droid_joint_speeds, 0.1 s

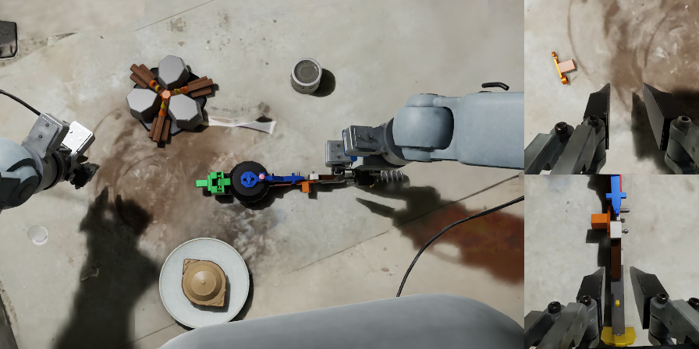R joints -1 43 -89 90 38 -20 -17, 334 -157 75, 3 32 -95, 100 -9 0, 23. L joints -29 -53 137 -89 -101 -4 -2, 409 299 106, 24 -19 -95, -67 -75 -2, 27. Camera 117 19 1204, 20 -3 -98, -14 -99 0

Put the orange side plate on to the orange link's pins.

[0.00, 0.00, 0.00, 0.00, 0.00, 0.00, 0.00, 0.78, -0.08, 0.02, 0.15, 0.02, -0.52, -0.16, -0.14, 0.73]
